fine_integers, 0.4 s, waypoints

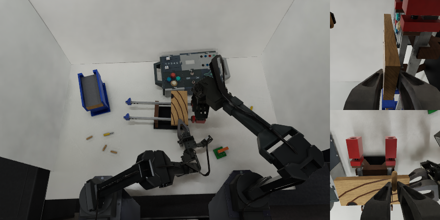R 317 -107 214, 0 1 -100, -100 6 1, 6. L 292 -40 134, 98 21 0, -1 2 -100, 16. Camera -20 32 1017, 39 -1 -92, -4 -100 -1
31740,-10730,21378,-21474,22898,149,616,29249,-4007,13396,-12891,10660,-10331,1576

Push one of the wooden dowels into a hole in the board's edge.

32084,-9942,21717,-21417,22913,13,0,28929,-4814,13528,-12998,10559,-10617,0
